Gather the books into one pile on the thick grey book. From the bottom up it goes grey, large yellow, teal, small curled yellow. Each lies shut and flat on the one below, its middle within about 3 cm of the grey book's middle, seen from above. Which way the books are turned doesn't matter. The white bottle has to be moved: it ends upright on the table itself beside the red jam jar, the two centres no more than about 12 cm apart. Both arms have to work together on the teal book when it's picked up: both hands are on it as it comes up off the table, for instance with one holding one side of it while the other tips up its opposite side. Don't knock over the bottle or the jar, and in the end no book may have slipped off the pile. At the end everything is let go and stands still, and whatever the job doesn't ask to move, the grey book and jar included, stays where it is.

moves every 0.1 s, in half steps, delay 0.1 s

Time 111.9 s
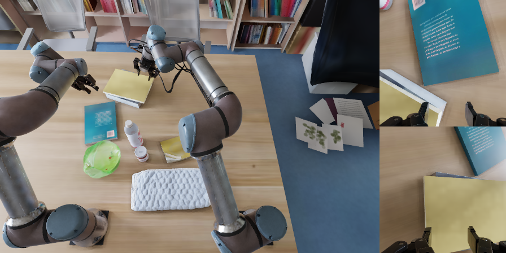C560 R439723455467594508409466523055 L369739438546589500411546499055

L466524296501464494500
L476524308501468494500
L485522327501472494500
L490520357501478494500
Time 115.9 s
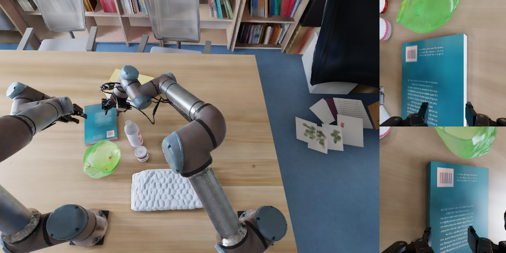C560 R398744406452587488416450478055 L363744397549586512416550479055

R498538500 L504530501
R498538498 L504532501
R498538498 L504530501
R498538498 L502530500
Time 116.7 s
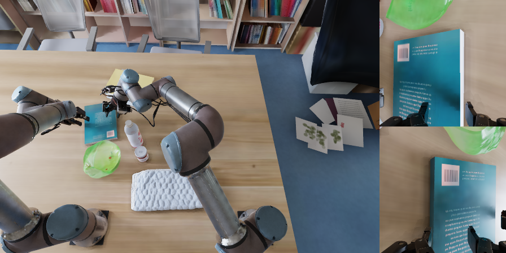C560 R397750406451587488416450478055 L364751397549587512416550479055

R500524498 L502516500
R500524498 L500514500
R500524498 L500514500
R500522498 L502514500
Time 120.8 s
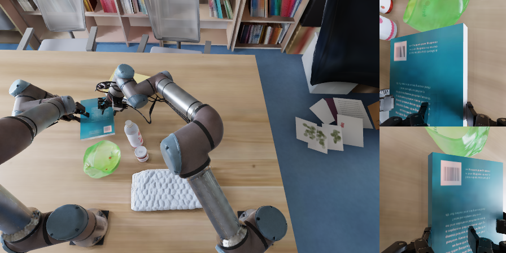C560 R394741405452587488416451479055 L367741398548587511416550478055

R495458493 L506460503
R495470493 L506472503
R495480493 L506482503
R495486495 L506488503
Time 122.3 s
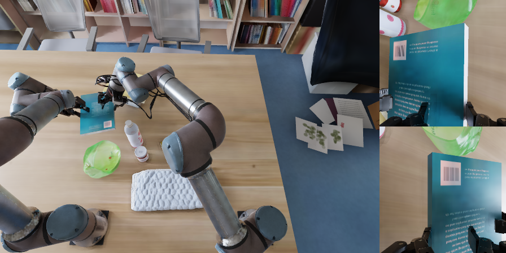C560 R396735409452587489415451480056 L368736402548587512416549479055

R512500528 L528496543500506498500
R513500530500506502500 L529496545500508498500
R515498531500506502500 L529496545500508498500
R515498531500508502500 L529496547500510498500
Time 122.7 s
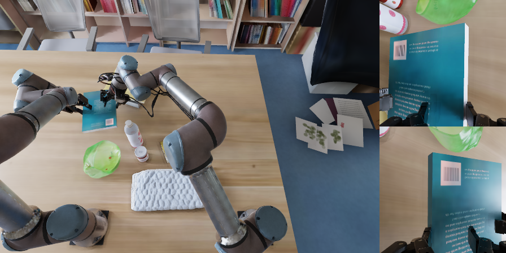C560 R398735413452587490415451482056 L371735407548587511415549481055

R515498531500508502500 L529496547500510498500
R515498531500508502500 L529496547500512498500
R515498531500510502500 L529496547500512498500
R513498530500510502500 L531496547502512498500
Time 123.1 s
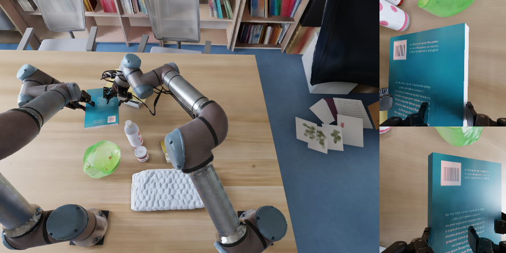C560 R401735417451587491414451485056 L373735412549587509415549484055

R513498530500512500500 L531496547502512498500
R514500529500512500500 L531496547500514498500
R514500529500512500500 L531496547500514498500
R514500529500512502500 L531496547500514498500
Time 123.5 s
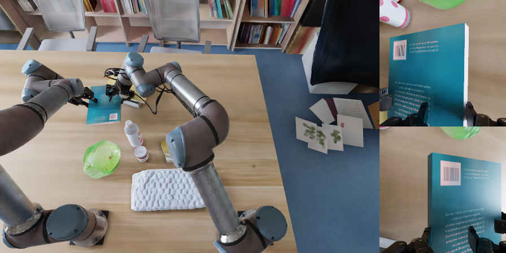C560 R404735421451587494414451489056 L375735417549587506414549488055

R514500529500512502500 L531496547500514498500
R514500529500512502500 L531498545500514498500
R514500527500512502500 L531498545500516498500
R514498527500512502500 L531498545500516498500
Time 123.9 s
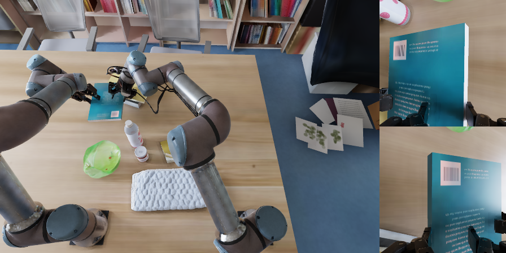C560 R406735425451587496413451494056 L378735423549587504413549493055

R514498527500514502500 L531496545500516498500
R514498527500514502500 L531496545500516498500
R514498527500514502500 L531496545500516498500
R514496529500514502500 L533496546500516498500
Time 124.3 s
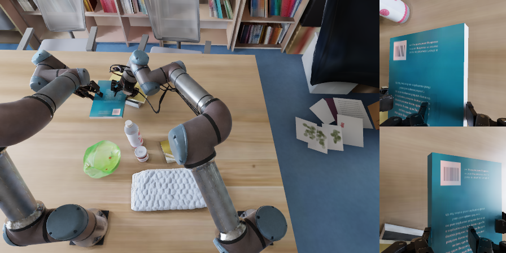C560 R408735428451587499413451499056 L380736427549587501413549497055

R514494529502514502500 L533498546500516498500
R512494528502512502500 L533498546500514498500
R512494528502512502500 L533498546500514498500
R512494528502512502500 L533498546500514498500
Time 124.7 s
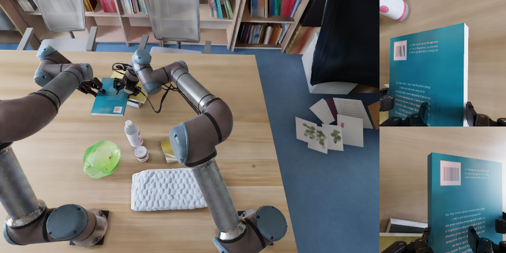C560 R411735432451587502413451505056 L382735433549587498413549503055

R512494528502512502500 L533498546500514498500
R512494528500512502500 L534498544500516498500
R514496529500512502500 L534498544500514498500
R513496530500512502500 L534498544500514498500
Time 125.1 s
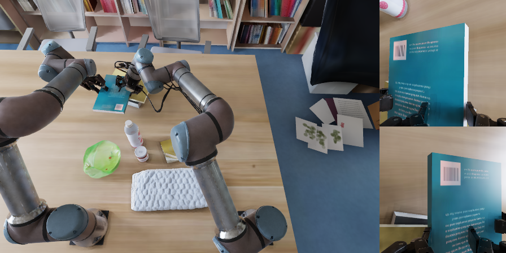C560 R413735436451587505413451509056 L385735439549587495413549508055

R513496532502512502500 L534498544500514498500
R511498532502512502500 L534498544500514498500
R513498532502510502500 L536498544500514498500
R513498532502510502500 L536498544500512498500
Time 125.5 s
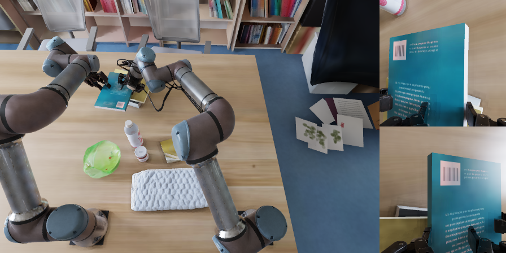C560 R416735440451587507414451514056 L387735444549587493414549513055

R513496534500510500500 L536498544498512498500
R513496534500510500500 L536498544498510498500
R513496534500508500500 L536498544498510498500
R513498534500508502500 L536498542498510498500
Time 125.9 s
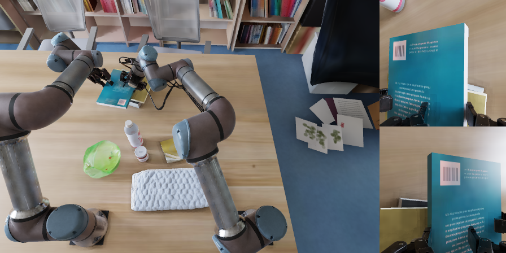C560 R418735444452587510415451518056 L390735449548587490415549517055

R515498535502506502500 L538498542500508498500
R515498535502506502500 L538498542500508498500
R515498535 L536498540500506498500
R513498534 L536498538
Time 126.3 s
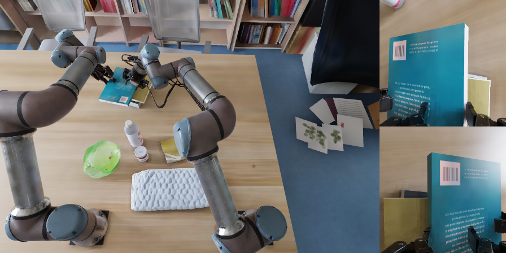C560 R421735448452587511415451521056 L393736455548587489415549519055

R511498532 L535498536
R509500530 L533500532
R508500528 L532500529
R506500523 L528500525498504498500
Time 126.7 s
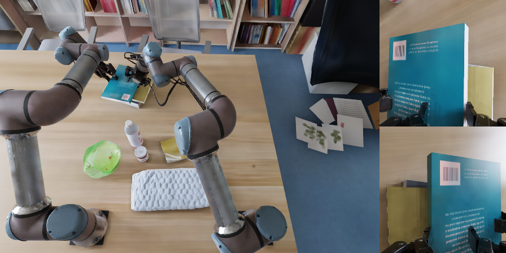C560 R423735452452587512416451521056 L395736459548587489415549521055

R503502521 L527502521
R501506516 L525506518
R500508514 L524508516
R500510512 L524510514
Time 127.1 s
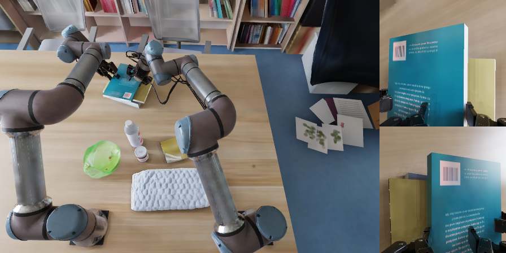C560 R424735455452587512416451522056 L397736462548587488416549521055

R498510510 L522510512
R499508508 L523510510
R497508508 L521508509
R497506506 L521508507
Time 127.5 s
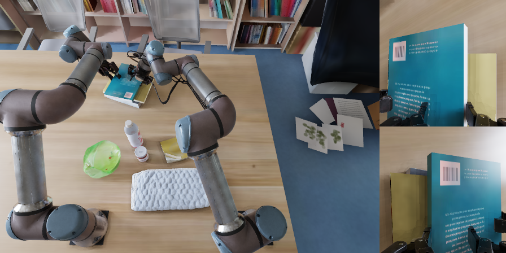C560 R425737457452587512416451522056 L397738464548587488416549521055

R497506506 L521506507
R495504505 L519506507
R495504505 L519504505
R495504503 L519504505
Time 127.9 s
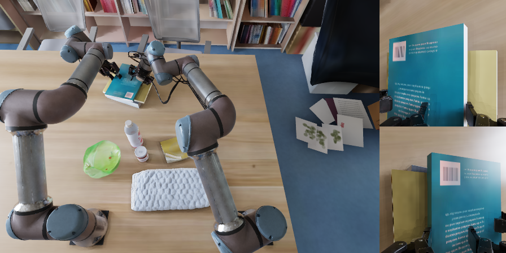C560 R426738458452587512416451522056 L398739465548587487416549521055

R495504503 L519504505
R495502503 L519502505
R494502501 L518502503
R494502501 L518504503
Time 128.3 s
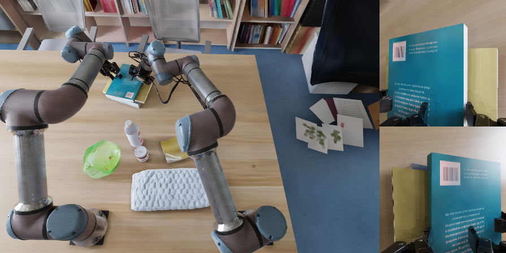C560 R426738458452587512416451522056 L398739465548587487416549521055

R492504499 L516504501
R492502499 L516504501
R492504499 L516504501
R492504499 L516504501
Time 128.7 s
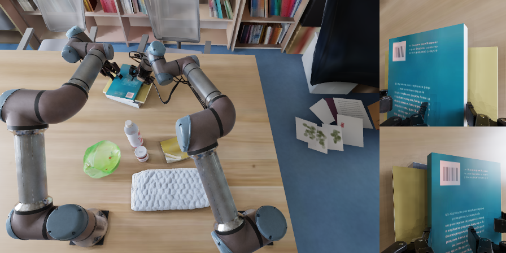C560 R426739459453587512416451522056 L398740465548587487416549521055

R492504497 L516504499
R492504497 L516504499
R492504497 L516504499
R492504497 L516504499
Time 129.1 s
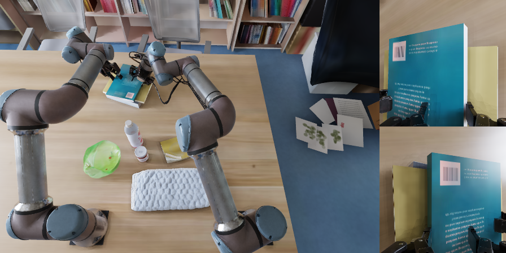C560 R426739459452587512416451522056 L398740465548587488416549522055

R492502497 L516502499
R492502497 L516502499
R492500499 L516500499
R492500499 L516500499
R492500499 L516500499
R492500497 L516500499
R492498497 L516500499
R496500497 L512500500
R498502498 L506500499
R502504498 L504500501
R506504499 L500500502
R512502498 L493498503
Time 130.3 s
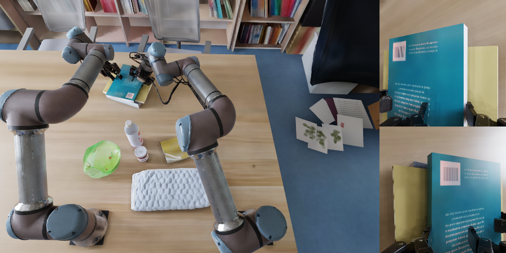C560 R426740459452587512416450521056 L398741465548587487416549522055

R517500497 L487496504
R521490495 L483482505
R523478498 L477468506
R521462497 L477444506
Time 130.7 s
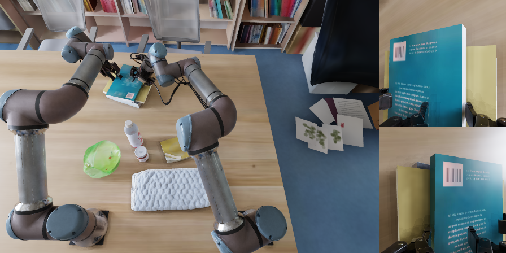C560 R427740458452587512416450521055 L398740466548587487416550522055

R519450497 L479424505
R517446497500502500511 L481416505500498500492
R512446498500502500511 L483414503500498500492
R510458500500502500511 L488432502502498500492
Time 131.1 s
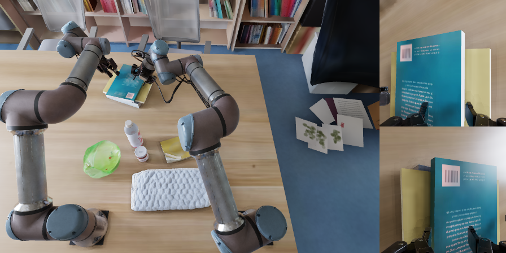C560 R429736458452587512416450521055 L396734466549586487416550522055

R508472499498502500511 L491450503
R506482501 L494470501
R504488503 L496482501
R504494503 L498488500
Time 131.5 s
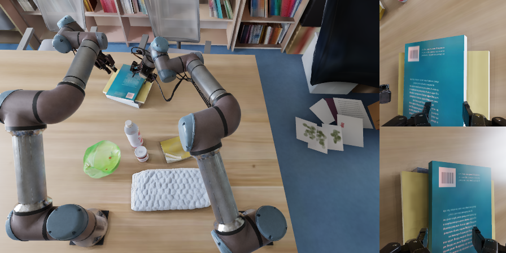C560 R430731457452587512416450522066 L394727467549586487416550521046

R504496503 L498492500
R504498503 L498494500
L498496500
hold
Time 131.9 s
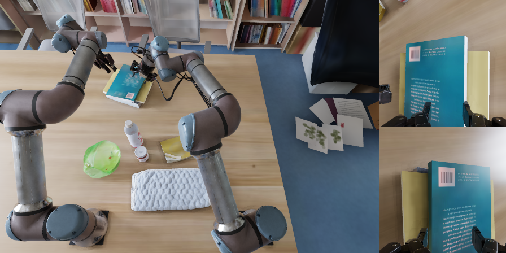C560 R431731457452587512416450522066 L394726467549587488416550521046

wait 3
R501500496
R504498490500502500500
R511494480500508498500
R522492465499514496500
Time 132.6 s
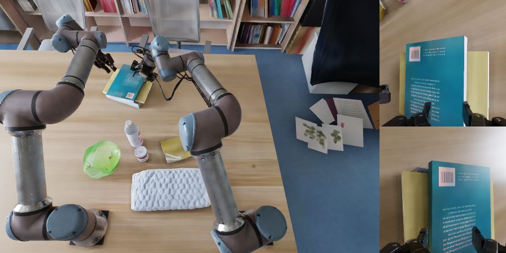C560 R431730457452587512416450522066 L394726467549587488416550521046

R532490450497520495500
R541488432495526493500
R552486413495530493500
R565486395493536491500
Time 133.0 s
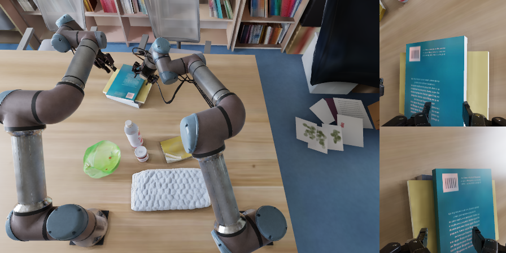C560 R434729453454588514417452528066 L394726467549587488416550521046

R579488375493540491500
R590490356493544491500
R603496338495548493500
R613502322495550493500
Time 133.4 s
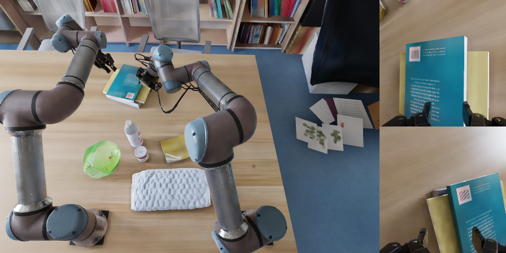C560 R443727438460590519421456544066 L394726467549587488416550521046

R624508307497552493500
R632514296497552493500
R639522287499554496500
R644530282499554496500
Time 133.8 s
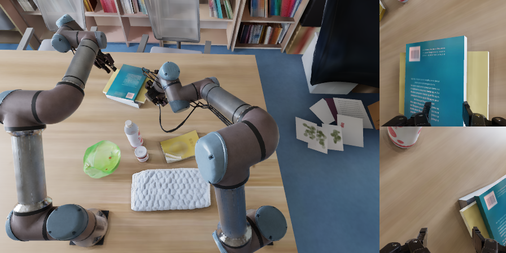C560 R458727416468591525431459560066 L394726467549587488416550521046

R612526331500540498500
R614530332500540498500
R614534332502538498500
R621540323502540498500
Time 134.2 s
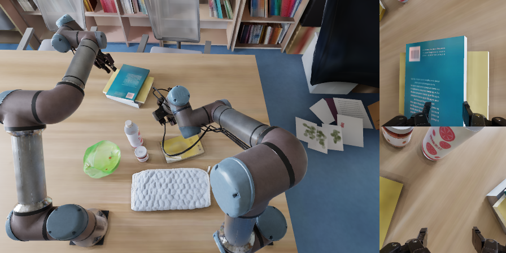C560 R473730394474592531444460572066 L394726467549587488416550521046

R626544318502540498500
R623546323502540500500
R613546338502536500500
R597542360502530500500
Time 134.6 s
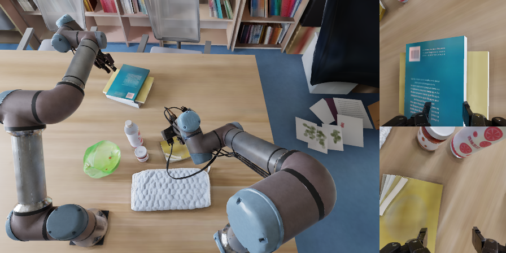C560 R488734373480591536456459580066 L394726467549587488416550521046

R579536387502524500500
R558528418502518500500
R537520447502512500500
R521512469502506500500
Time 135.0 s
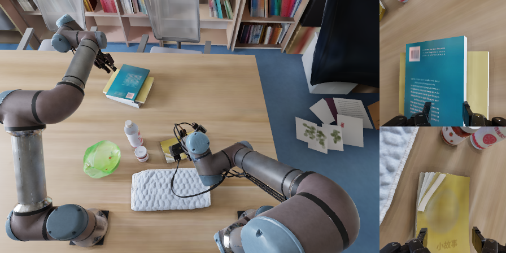C560 R498739358484591539466458584066 L394726467549587488416550521046

R511508483
R506504491
R503504494
R503502496
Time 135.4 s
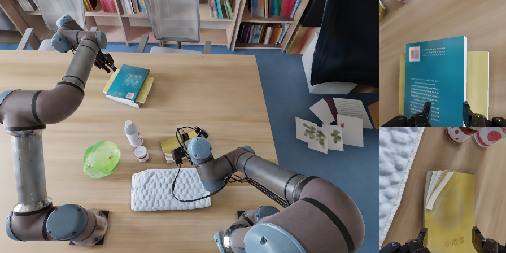C560 R499739356484591539467458584066 L394726467549587488416550521046

hold
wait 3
L514500498500502500500
L554504488500508500500
L616508472498516498500
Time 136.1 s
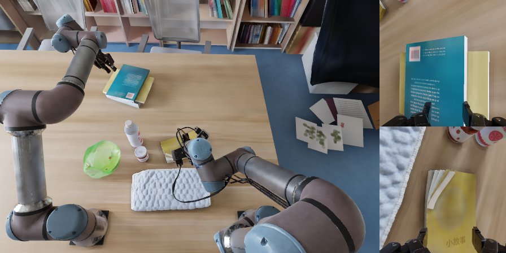C560 R500740355485591540467458584066 L394726467549587488416550521046

L685514444499526496500
L749518412499534496500
L711516420499530496500
L745520387499536496500
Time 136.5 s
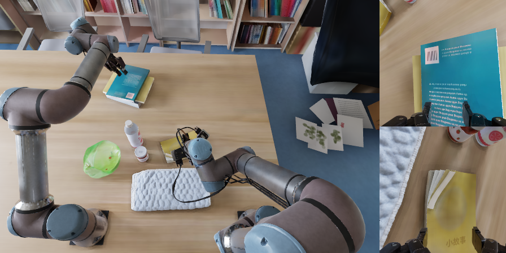C560 R500740355485591540467458584066 L414728461548586482419551529046

L680514409499526496500
L717520368499532496500
L747526325499540496500
L702522348499534496500
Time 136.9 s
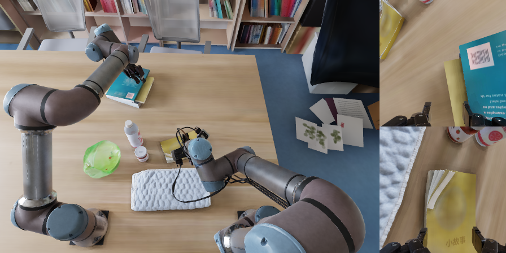C560 R500740355485591540467458584066 L440730449547585476424553539046

L721526306499540496500
L657520351499528496500
L670524312497534495500
L669528280497538495500
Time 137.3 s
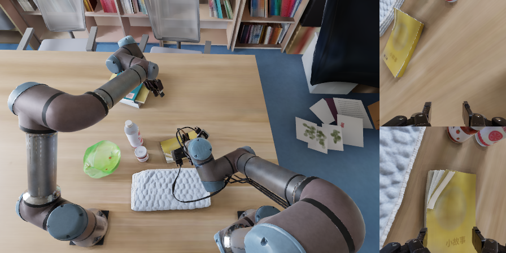C560 R500740355485591540467458584066 L465733428544584468432555549046

L632524318496530497500
L627526299496532497500
L608526303498532498500
L593524310498530498500
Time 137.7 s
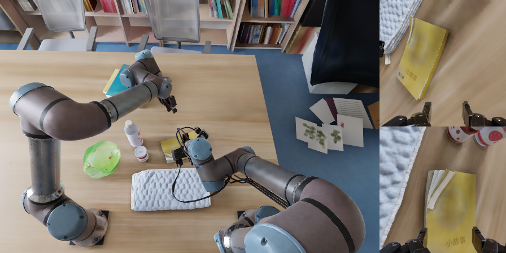C560 R500740355485591539467458584066 L483737405540583461440556557046

L570518343498524498500
L544512391498516498500
L524506435498510498500
L511502467
